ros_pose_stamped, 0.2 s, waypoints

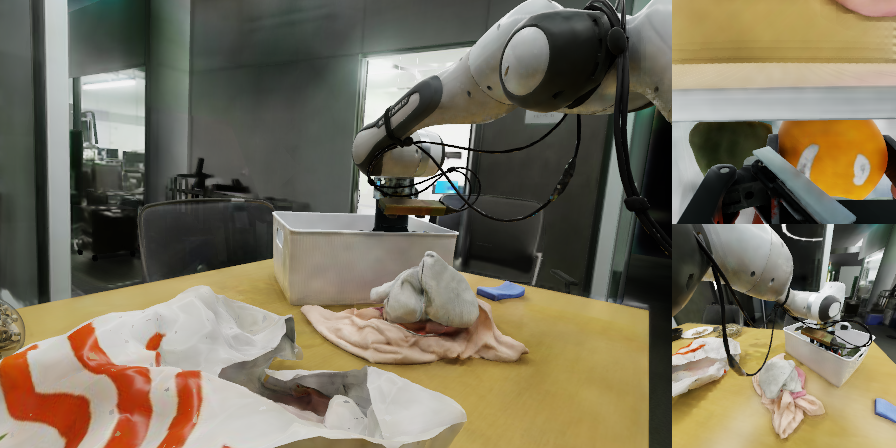R 664 -299 51, -3 1 -100, 51 86 -1, 69. Camera 98 476 292, 68 -72 -14, -72 -69 7
pose: {position: {x: 0.6643, y: -0.2987, z: 0.0510}, orientation: {x: -0.264, y: -0.964, z: 0.001, w: 0.014}}
gripper: {position: 0.0690}

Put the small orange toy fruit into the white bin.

pose: {position: {x: 0.6655, y: -0.2938, z: 0.0374}, orientation: {x: -0.261, y: -0.965, z: -0.002, w: 0.005}}
gripper: {position: 0.0287}
